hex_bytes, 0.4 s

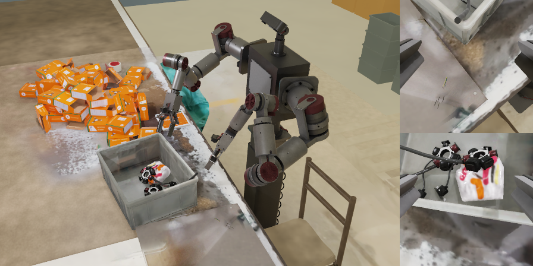R -171 1066 1541, -27 81 -52, -60 28 75, 81. L 43 1019 1279, -41 90 16, 36 0 93, 81. Camera 1275, 0 56 83, 100 0 0

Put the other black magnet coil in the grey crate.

7358D65D48DC74884A000800800800800800800000
